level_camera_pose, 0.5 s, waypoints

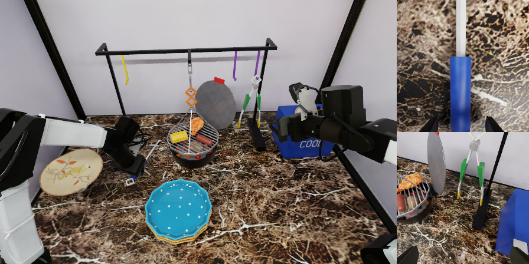R 248 405 521, -35 46 82, 92 0 39, 92. L -240 638 535, 10 95 29, 94 0 -33, 47. Camera 659, -1 65 76, 100 2 0
R562601380465546582592500539092 L440659384510595529594500467047

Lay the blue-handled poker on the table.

L439660383510595529594500467029
